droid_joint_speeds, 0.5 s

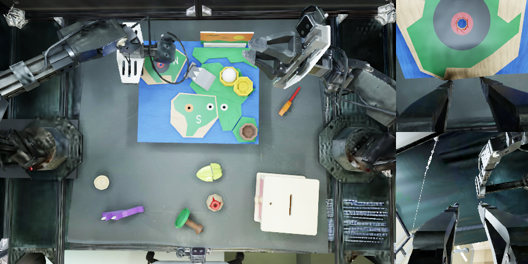R joints -43 -25 45 -47 -41 154, 182 -100 378, 23 96 16, -28 22 -93, 22. L joints 37 9 12 2 69 36, 240 178 104, 1 3 -100, -100 0 -1, 31. Camera 6 -14 861, 5 2 -100, 0 -100 -2

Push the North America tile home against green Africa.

[0.00, 0.00, 0.00, 0.00, 0.00, 0.00, 0.64, -0.03, 0.04, -0.06, 0.00, 0.01, -0.03, 0.47]
